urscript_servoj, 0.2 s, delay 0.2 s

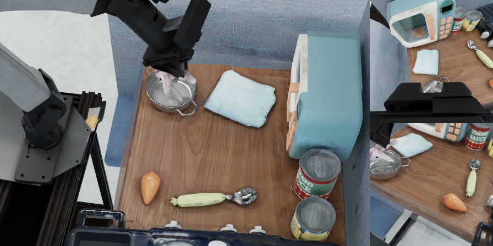R joints 34 68 43 -32 24 43, 249 119 73, 64 -6 -77, -24 -96 -12, 11. Camera 336 -580 941, -6 56 -83, 99 11 0
servoj([0.5996, 1.1920, 0.7566, -0.5660, 0.4231, 0.7571])
rq_move(216)

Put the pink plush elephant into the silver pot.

servoj([0.6201, 1.3027, 0.7543, -0.5737, 0.4325, 0.7795])
rq_move(236)
